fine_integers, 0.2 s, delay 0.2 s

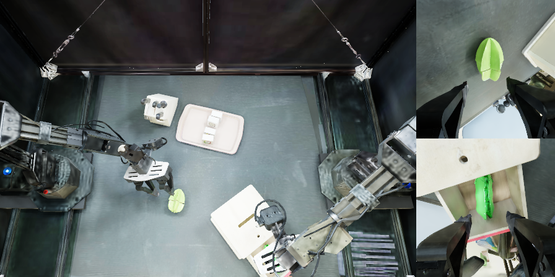R -236 -193 128, 1 -2 -100, 36 -93 3, 41. L -53 127 67, -34 -47 -81, -6 -85 52, 49. Camera -255 1 1016, 37 -1 -93, 0 -100 1
-23584,-19338,12822,30639,5711,160,4123,-5301,12710,6711,25716,-2077,-4347,4857

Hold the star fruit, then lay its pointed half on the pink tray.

-23574,-19333,12798,30633,5713,181,4026,-5569,11743,5635,25692,-2159,-4369,4780
